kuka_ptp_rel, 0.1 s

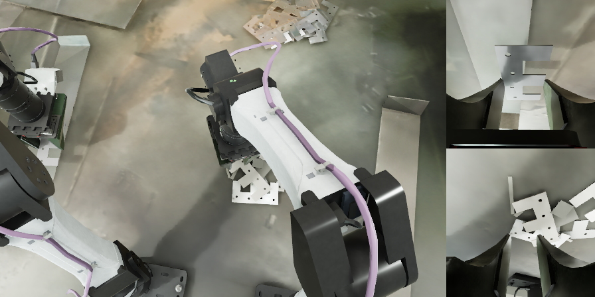R joints 33 106 78 -57 -1 7, 266 11 67, 6 6 -100, 44 -90 -2, 31. L joints 42 114 85 -59 -1 34, 242 423 55, 1 4 -100, 14 -99 -4, 48. Camera 67 4 696, 33 6 -94, 17 -99 0

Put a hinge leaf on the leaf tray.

R: PTP_REL {A1 0.25, A2 0.49, A3 0.49, A4 0.06, A5 -0.03, A6 -0.10}
R: GRIP(31.9)
L: PTP_REL {A1 0.34, A2 0.34, A3 0.39, A4 -0.02, A5 0.05, A6 0.65}
L: GRIP(38.0)
